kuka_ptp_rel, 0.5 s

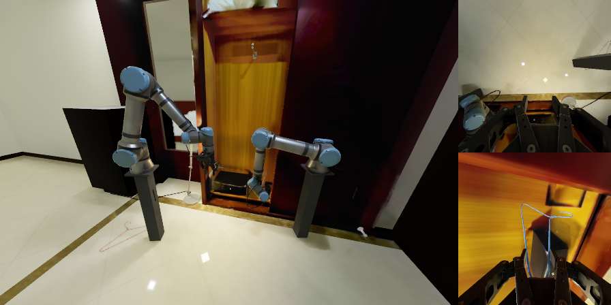R joints -200 -9 98 -44 155 -51, 251 -264 355, 95 -5 -30, -30 -3 -95, 53. L joints -171 -108 -125 -36 92 116, -51 155 657, 2 0 -100, 29 96 0, 57. Camera -949 52 1154, 94 -3 -35, -3 -100 1

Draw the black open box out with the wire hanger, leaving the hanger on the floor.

R: PTP_REL {A1 -13.07, A2 8.25, A3 -16.51, A4 4.53, A5 24.97, A6 2.16}
R: GRIP(12.9)
L: GRIP(57.1)
